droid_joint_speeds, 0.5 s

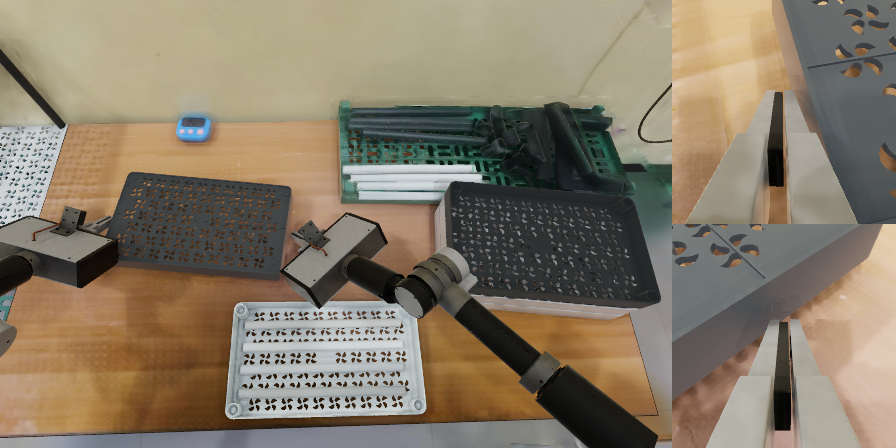R joints 132 -98 -142 -43 34 27 -8, 589 100 43, 57 53 -63, 69 -72 1, 0. L joints -89 -64 116 -89 -11 30 -15, 616 437 49, 72 -20 -66, -28 -96 -1, 0. Camera 287 68 718, 44 -5 -90, -2 -100 5

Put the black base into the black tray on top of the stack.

[-0.08, 0.18, 0.16, -0.56, -0.19, 0.40, 0.14, 1.00, 0.03, 0.03, -0.03, -0.38, 0.06, 0.34, -0.10, 1.00]
